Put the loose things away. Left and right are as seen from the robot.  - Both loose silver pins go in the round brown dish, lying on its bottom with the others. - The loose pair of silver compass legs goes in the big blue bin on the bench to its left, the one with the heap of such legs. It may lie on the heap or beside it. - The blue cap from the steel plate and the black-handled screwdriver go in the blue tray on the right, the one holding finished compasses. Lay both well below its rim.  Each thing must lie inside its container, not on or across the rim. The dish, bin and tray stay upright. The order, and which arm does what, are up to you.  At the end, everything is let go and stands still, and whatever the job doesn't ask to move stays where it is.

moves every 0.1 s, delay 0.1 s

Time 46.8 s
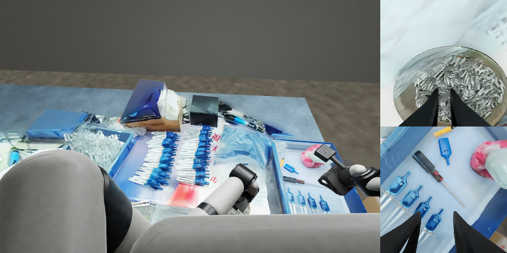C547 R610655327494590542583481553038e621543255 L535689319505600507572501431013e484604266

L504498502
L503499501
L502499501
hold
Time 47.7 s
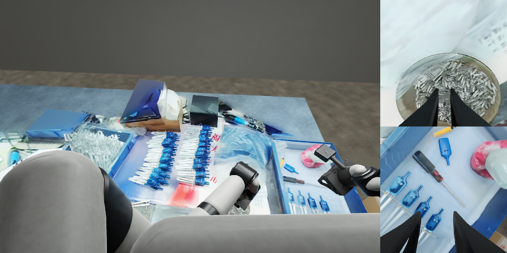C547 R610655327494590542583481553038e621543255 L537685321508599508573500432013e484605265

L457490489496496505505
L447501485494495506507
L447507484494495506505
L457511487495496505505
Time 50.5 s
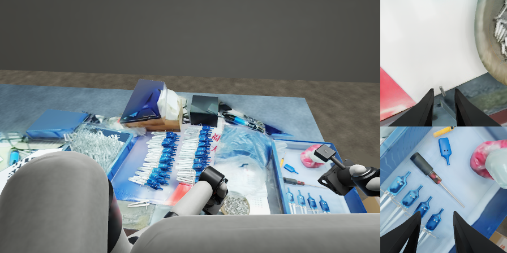C547 R609655327494590542583481553038e621543255 L508690314499600500579500438023e468607258

L500500500
hold
L500499501
L500497502
L500497502
L500499501
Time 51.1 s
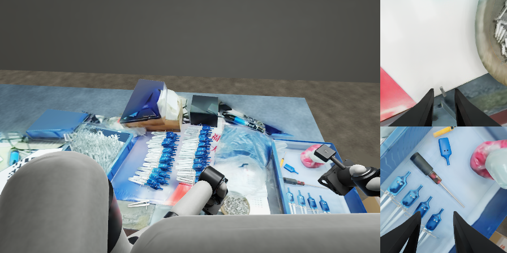C547 R609655327494590542583481553038e621543255 L508690314500600500579500438023e468607258

L499501500
L499501500500500501477
L500500501500500500477
L500500501500500500490
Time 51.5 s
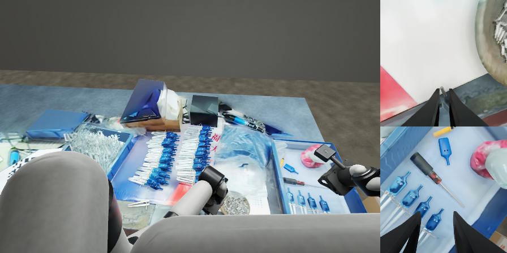C547 R609655327494590542583481553038e621543255 L508690314500600500579500438006e468607258

hold
hold
hold
L501482500505500496498
L501465501509500493498
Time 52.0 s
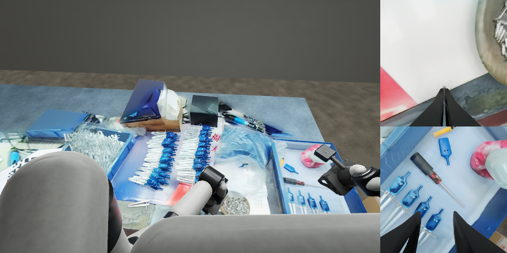C547 R610655327494590542583481553038e621543255 L508689315501600502579500439002e467607258

L498476498506500496498
L495497492
L497503492
L498500496
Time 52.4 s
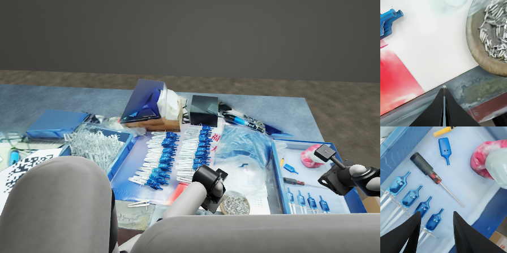C547 R609655327494590542583481553038e621543255 L509681316507599509579500439002e463608253

L499500498
L498500497
L499500498
hold
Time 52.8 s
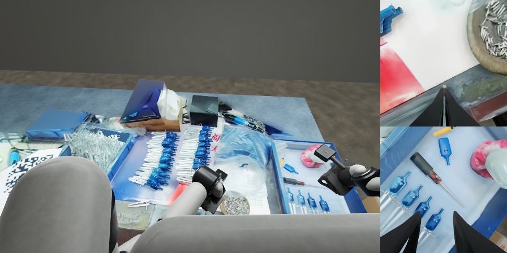C547 R609655327494590542583481553038e621543255 L508681315506599509579501439002e463608252

hold
hold
L513499500499507501498
L526499501498514502498
L541497505497522504498
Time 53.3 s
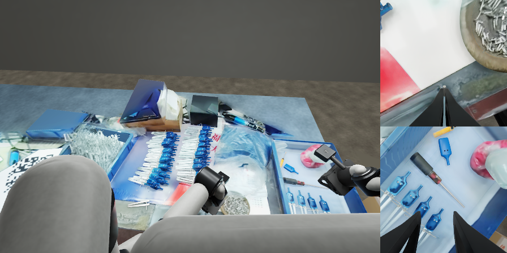C547 R609655327494590542583481553038e621543255 L510683312504600506575501434002e464607255

L552492515498527504498
L547495516499523502498
L535500518500517501498
L520508512501509501498
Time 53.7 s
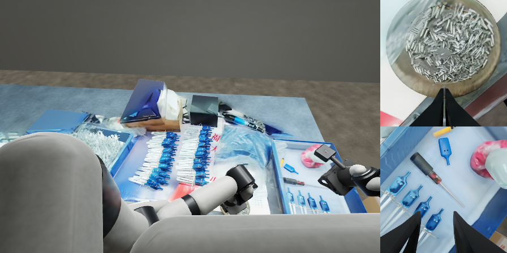C547 R609655327494590542583481553038e621543255 L528683312500600499550499413002e472600272

L510512509502503500498
L507509505e508495506
L506506502e505495506
L505501505501501499514
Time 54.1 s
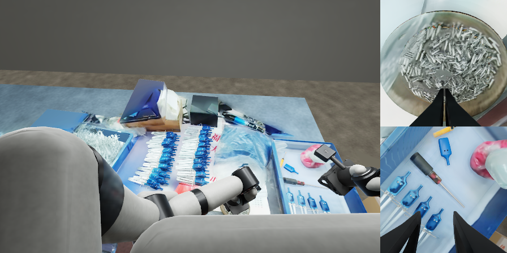C547 R609655327494590542583481553038e621543255 L530689313498600498546499411002e477597277

L505498508502501499512
L504497507502501499509
L503497506
L504497506
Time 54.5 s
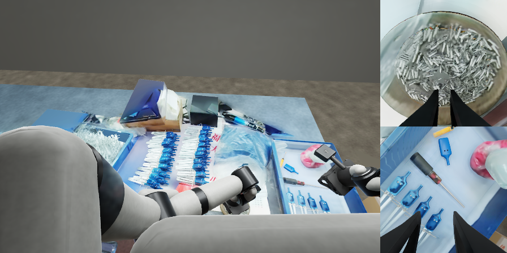C547 R609655327494590542583481553038e621543255 L531689313499600498546499411012e477596278

L504497506
L503497505
L501498503
hold
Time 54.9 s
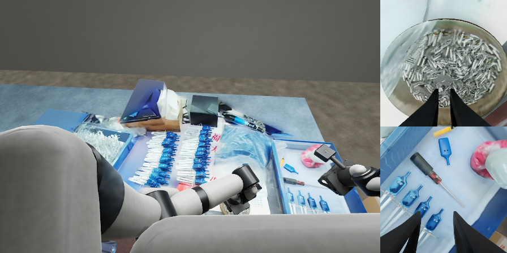C547 R609655327494590542583481553038e621543255 L531689315499600499545500411012e477596278

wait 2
L500485500
L499471500
L478464502500502501500
L453467501499503503500
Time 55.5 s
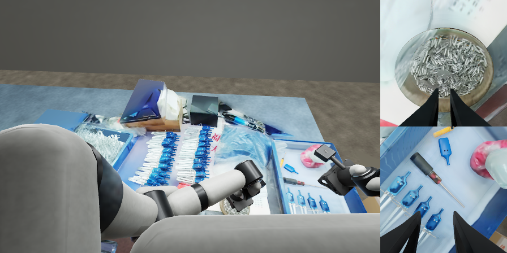C547 R610655327494590542583481553038e621543255 L533680316501600501544500410012e473595279

L429484500498504505508
L422497501498506505508
L421502501498507505509e442462509
L421500503498506504506e448457507
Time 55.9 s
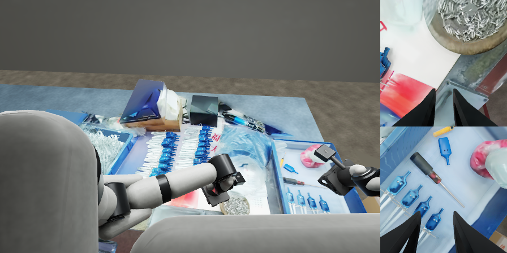C547 R609655327494590542583481553038e621543255 L509674316497600500536501407020e453587281

L424497507499506504508
L423497506499506504506
L424498502499506504508
L423497504499506504505
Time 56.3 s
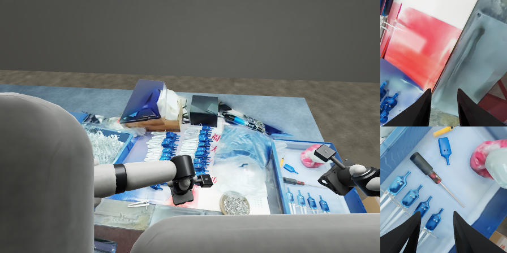C547 R609655327494590542583481553038e621543255 L481674318494600499526500403030e435571282

L426498504499506504507
L428500505499506504505
L440511503499503504500
L453520503499501503500
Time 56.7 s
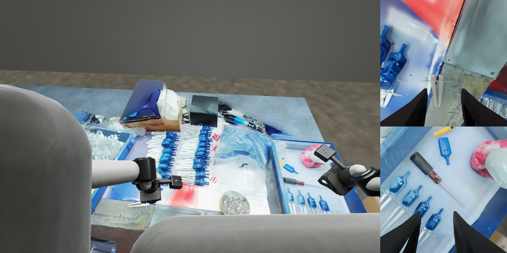C547 R609655327494590542583481553038e621543255 L454674320490599499516501401037e426560278

L474523501
L488523498
L500514498
L503505497
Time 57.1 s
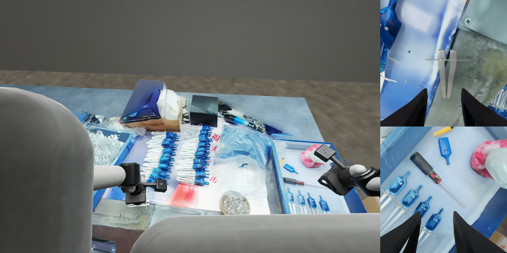C547 R609655327494590542583481553038e621543255 L442682321487599499515501401037e425561277

L501501498
L501501498
L501501498
L501501498
L501501498
L501501498
hold
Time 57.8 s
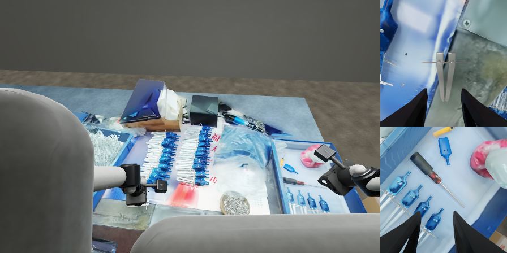C547 R609655327494590542583481553038e621543255 L442682320487599498515500401037e426562277

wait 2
L500503500
L499506500
L500505500
L499506499
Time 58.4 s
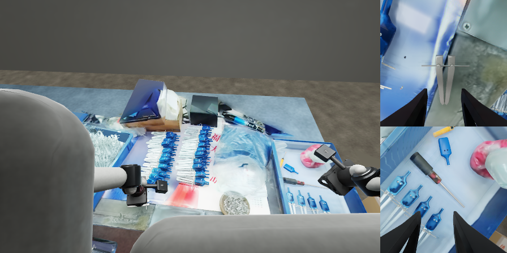C547 R609655327494590542583481553038e621543255 L442684320488599498516500401037e426563277

L499507500
L499505500
L500505500
L499506502
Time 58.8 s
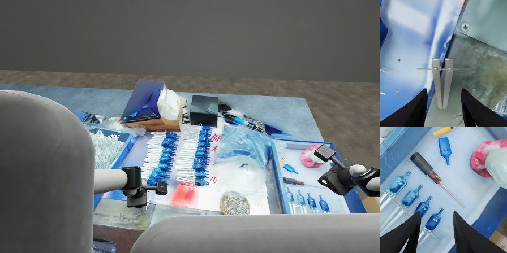C547 R609655327494590542583481553038e621543255 L442686320488599497516499401037e427565277

L500505501
L500506501
L500507502
L500505501
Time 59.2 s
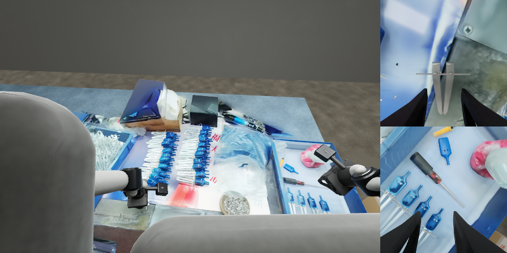C547 R609655327494590542583481553038e621543255 L442688320488599497516499401037e428566277

L500504500
L500503501
L499503502
L500503503
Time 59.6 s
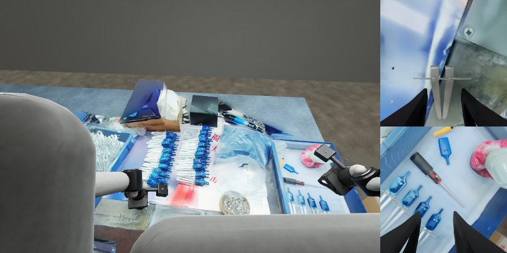C547 R609655327494590542583481553038e621543255 L442689320488599497516499401037e428568277

L499504502
L500504501
L500500500
hold
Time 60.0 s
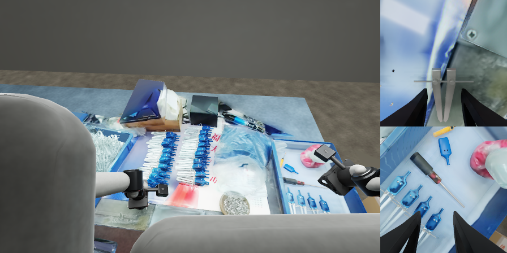C547 R609655327494590542583481553038e621543255 L442690320488599497516499401037e429568278

L500499500
L499499499
hold
L500498501
L498498502
L498498502500500500462
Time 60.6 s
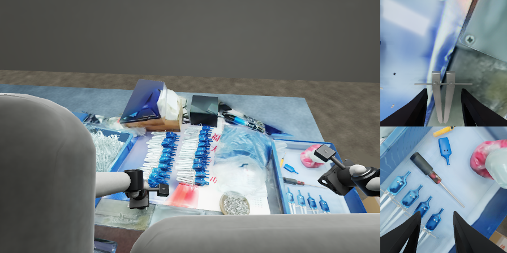C547 R609655327494590542583481553038e621543255 L443690320489599498515499401037e429568278

L498498501500500500462
L498499500500500500477
L497499500500499501479
L498500500500499501479
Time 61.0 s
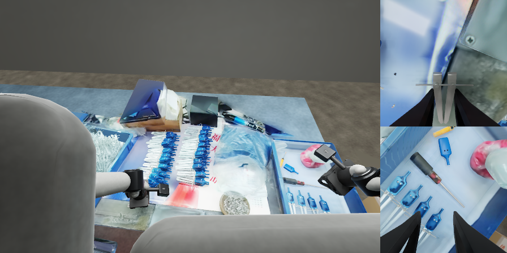C547 R609655327494590542583481553038e621543255 L443690320489599498515500401022e429568278

L499499500500500500479
L500490500
L499481500
L498467502
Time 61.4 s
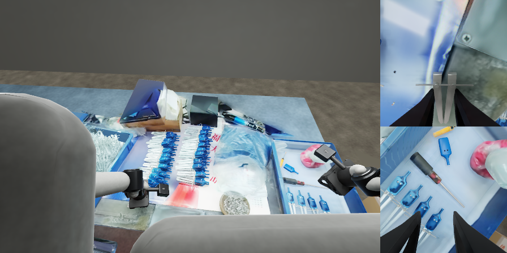C547 R609655327494590542583481553038e621543255 L443688320489599498515499401022e428566277

L496459503
L496456503
L495457503
L496475501
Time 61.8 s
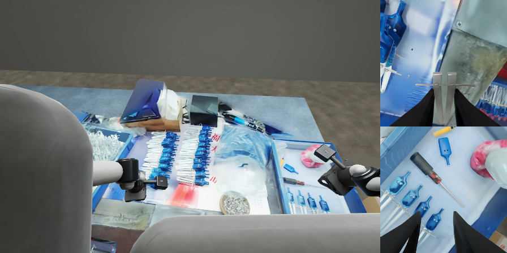C547 R609655327494590542583481553038e621543255 L444673320489599499515500401022e423556276

L496491500
L498500497
L499501496
L499501496
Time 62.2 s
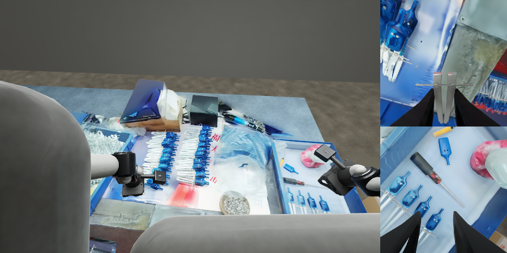C547 R609655327494590542583481553038e621543255 L443668322489599500515502401022e421551276

L499501496
L500501497
L500500498
hold
hold
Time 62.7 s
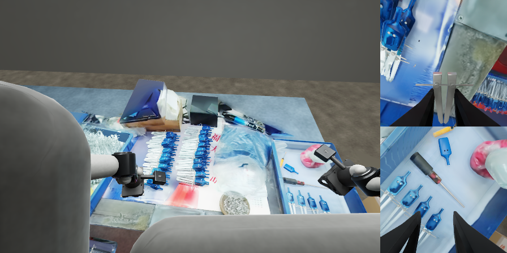C547 R609655327494590542583481553038e621543255 L443668321488599499515501401022e421551275

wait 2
L489493501502498500490
L478486502504496500490
L457480506507493501490
L446478509509491501490
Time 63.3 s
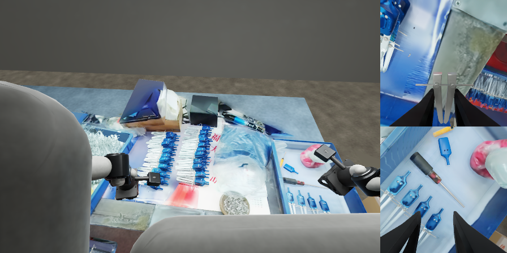C547 R609655327494590542583481553038e621543255 L437666318488599499520501402022e419548273

L435483513511489501490
L432491511511489501490
L430498507510490501490
L433502501509490501490
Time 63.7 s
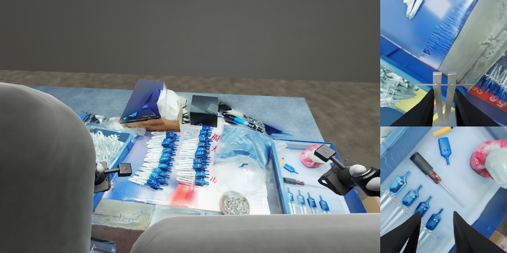C547 R609655327494590542583481553038e621543255 L412660324487599511533515407022e414542266

L441510503509490501490
L447515508509490500490
L465530507505494499490
L482541507
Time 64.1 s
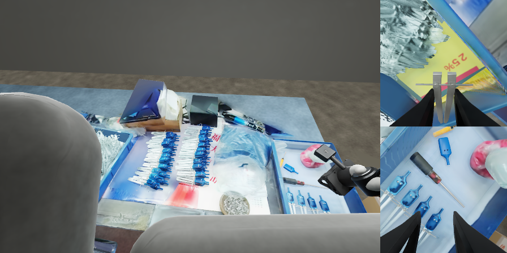C547 R609655327494590542583481553038e621543255 L385663325482596519547526416022e413547265

L500547508500502498490
L507546507500502498490
L508536506
L508527504
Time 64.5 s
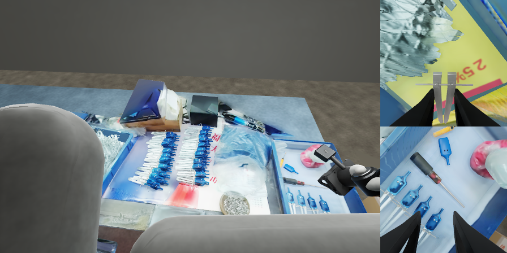C547 R609655327494590542583481553038e621543255 L380679327482596520548527416022e419563270

L507517504
L506511503
L506506502500502499514
L505503502500502499511e499503497
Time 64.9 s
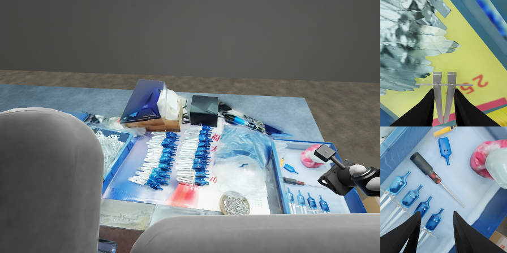C547 R609655327494590542583481553038e621543255 L380685328483596520548526416022e423570272

L504501503501501499509
L505501502
hold
L498499501
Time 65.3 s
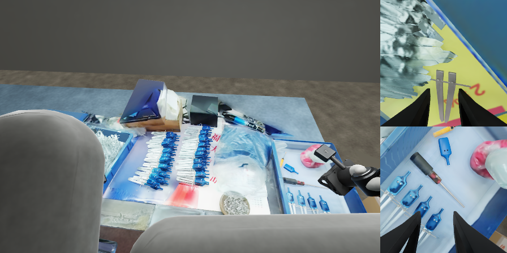C547 R609655327494590542583481553038e621543255 L382686329484597521547526416031e423570271

L499499502
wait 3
L502487498
L504473496
L499452495
L499438497
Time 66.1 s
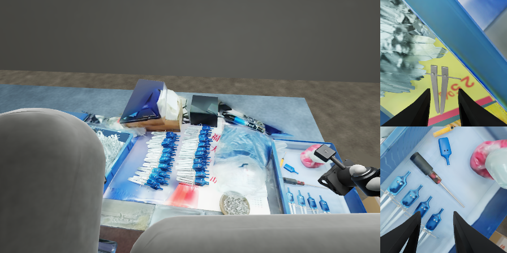C547 R609655327494590542583481553038e621543255 L385681326486597520547524415031e418563268

L495438499
L492445499502499503500
L496462497
L499474498
